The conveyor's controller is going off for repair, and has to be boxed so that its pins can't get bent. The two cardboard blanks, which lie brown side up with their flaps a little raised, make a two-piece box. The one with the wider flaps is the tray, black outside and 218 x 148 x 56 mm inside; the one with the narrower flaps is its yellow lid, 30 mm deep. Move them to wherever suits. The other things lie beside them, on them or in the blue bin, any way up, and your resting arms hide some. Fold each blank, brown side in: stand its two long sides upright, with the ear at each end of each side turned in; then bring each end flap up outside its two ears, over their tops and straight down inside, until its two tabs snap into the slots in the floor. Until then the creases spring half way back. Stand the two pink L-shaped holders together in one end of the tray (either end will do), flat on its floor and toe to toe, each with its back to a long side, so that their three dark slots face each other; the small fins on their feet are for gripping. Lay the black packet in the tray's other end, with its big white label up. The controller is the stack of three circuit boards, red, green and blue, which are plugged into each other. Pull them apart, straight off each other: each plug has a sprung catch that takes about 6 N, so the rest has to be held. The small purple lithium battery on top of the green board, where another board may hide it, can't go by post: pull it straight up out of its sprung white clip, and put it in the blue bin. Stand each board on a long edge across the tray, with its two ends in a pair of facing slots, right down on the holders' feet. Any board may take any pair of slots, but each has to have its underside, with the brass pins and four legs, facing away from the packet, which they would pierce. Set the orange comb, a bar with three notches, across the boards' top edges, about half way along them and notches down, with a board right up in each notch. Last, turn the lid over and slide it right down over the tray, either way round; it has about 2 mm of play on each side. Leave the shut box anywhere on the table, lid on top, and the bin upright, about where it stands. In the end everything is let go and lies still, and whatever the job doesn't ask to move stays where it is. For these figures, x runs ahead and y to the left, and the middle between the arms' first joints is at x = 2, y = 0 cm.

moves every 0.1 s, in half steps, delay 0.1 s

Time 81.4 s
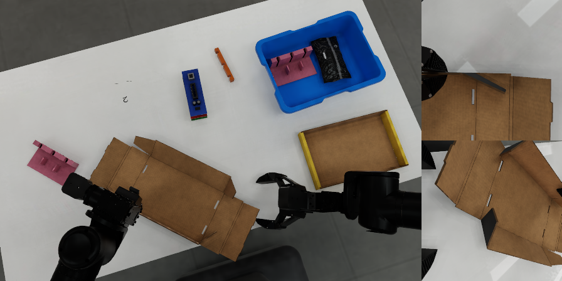C577 R521753268427568502502500600092e627653249 L447744260503600499544500590003e421671180

R449490540498472474500
R452496536503472459500
R458482519509468455493e422516562
R476478509513468449493e413510563
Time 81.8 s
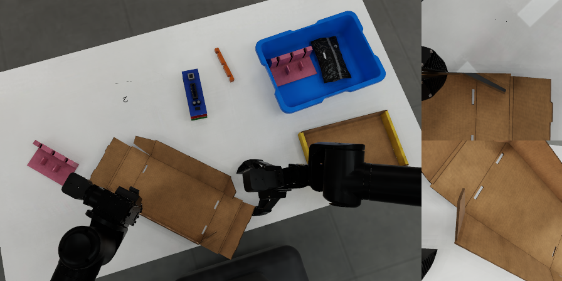C577 R515754274446583489485503599092e616657258 L447744260503600499544500590003e421671180

R479470489523484457488
R475464473536494470490
R472470452525500481493
R465476446512506489500
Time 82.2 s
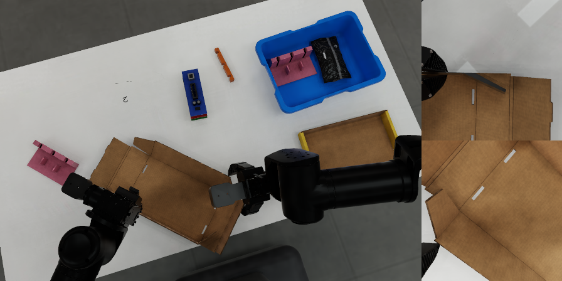C577 R513749272476597505476489597080e599662264 L447744260503600499544500590003e421671180

R465482454492524491500
R464484463475540492500
R465490480469552492505
R465488490466564488505e425492527
